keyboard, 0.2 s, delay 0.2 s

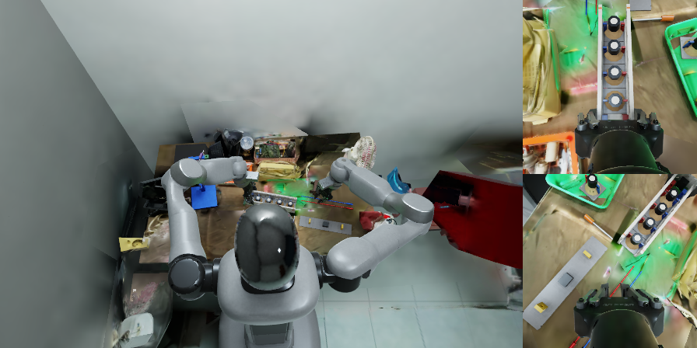R 244 1426 652, -25 97 -3, -47 -10 88, 23. L -67 1477 693, 26 97 -5, -20 0 -98, 65. Camera 1502, -2 87 49, 100 2 0

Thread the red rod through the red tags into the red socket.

R> d19 f3 s1 k1 e4 j3 x1 L> x41
